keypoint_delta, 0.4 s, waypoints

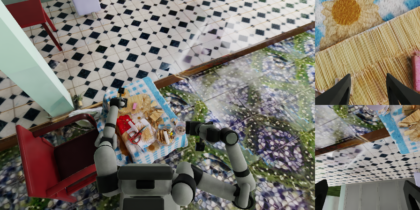R 228 871 380, 2 82 58, -100 1 2, 89. L -243 1193 712, 5 84 54, 99 2 -12, 41. Camera 1267, 2 87 50, 100 -2 0

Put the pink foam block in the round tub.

L583504500515501493498503500
